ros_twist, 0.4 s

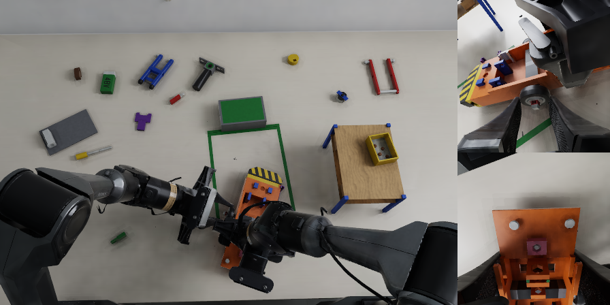R 155 -39 31, 7 16 -98, 31 94 18, 80. L 222 8 36, -9 -78 -62, -86 37 -34, 35. Camera 3 3 850, 41 -1 -91, -2 -100 0

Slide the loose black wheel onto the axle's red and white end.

right_twist: {linear: {x: -0.001, y: 0.000, z: 0.000}, angular: {x: 0.00, y: 0.00, z: 0.00}}
right_gripper: {position: 0.039}
left_twist: {linear: {x: -0.005, y: -0.008, z: -0.004}, angular: {x: -0.01, y: 0.01, z: -0.02}}
left_gripper: {position: 0.000}
